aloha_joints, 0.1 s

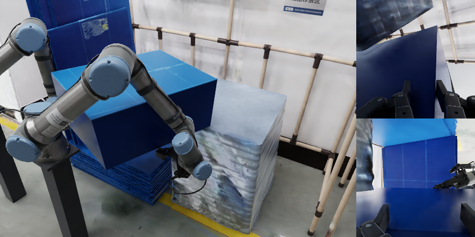R joints -145 -141 -92 -100 148 21, 358 -645 629, 41 88 -24, -91 41 -3, 87. L joints -126 -146 -121 -79 -89 19, 450 -192 637, 78 -58 24, 50 80 34, 36. Camera -507 -1305 1463, 70 48 -54, 57 -82 1
[-2.205, -2.549, -2.109, -1.385, -1.557, 0.332, 0.41, -2.522, -2.453, -1.606, -1.753, 2.581, 0.364, 1.00]

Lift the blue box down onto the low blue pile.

[-2.199, -2.538, -2.143, -1.335, -1.575, 0.335, 0.41, -2.491, -2.441, -1.619, -1.745, 2.588, 0.361, 1.00]
